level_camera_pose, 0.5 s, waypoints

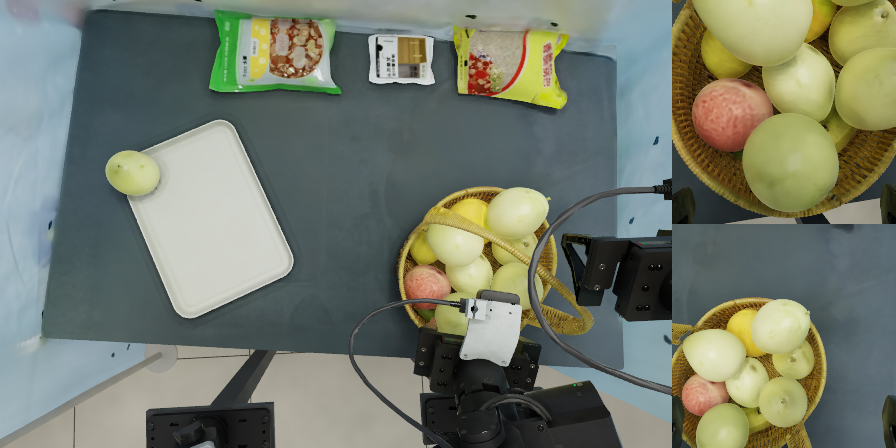R 299 403 22, -2 89 46, 100 0 4, 98. L 190 546 -90, 20 89 42, 98 -16 -12, 91. Camera 711, 2 99 10, 100 -2 0
R575601256498589546600500504098 L547637227520589542598484488091

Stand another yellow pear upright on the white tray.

L549641224515591538597494475093
